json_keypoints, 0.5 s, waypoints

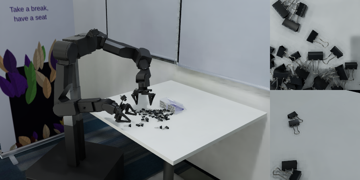R 447 -230 69, 94 0 -34, 0 -100 0, 99. L 455 -36 83, 12 -17 -98, -98 15 -14, 99. Camera 987 -1670 802, -32 88 -34, 94 34 0
{"right": {"points": [334.2, -230.9, 110.2, 446.7, -170.8, 68.9, 447.1, -290.1, 69.0]}, "left": {"points": [440.7, -15.7, 200.2, 396.2, -27.4, 74.4, 513.1, -44.9, 91.3]}}

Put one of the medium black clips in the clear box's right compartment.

{"right": {"points": [336.1, -230.3, 112.1, 448.6, -170.3, 70.9, 449.0, -289.6, 71.0]}, "left": {"points": [456.6, -10.7, 178.3, 431.9, -25.3, 57.6, 494.0, -33.4, 62.2]}}
